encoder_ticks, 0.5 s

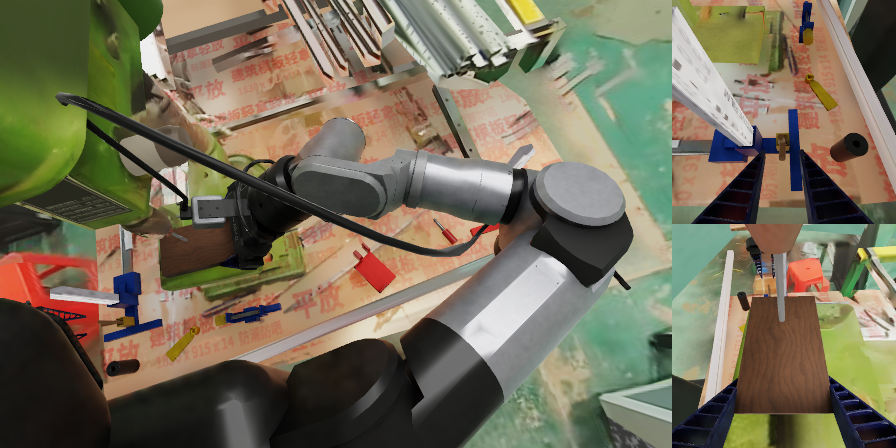R joints -38 -72 37 -126 77 -46 50, 301 -41 265, 6 82 -57, 100 -8 0, 80. L joints -36 79 -64 -61 -28 -76 40, 281 343 122, -4 -77 -63, -100 6 0, 36. Camera 74 -247 843, 31 1 -95, -31 -94 -11
1614,1228,2464,610,2929,1519,2615,80,1642,2947,1320,1357,1727,1188,2505,36

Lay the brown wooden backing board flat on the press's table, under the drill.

1617,1250,2483,626,2947,1520,2601,40,1642,2947,1320,1357,1727,1188,2505,37
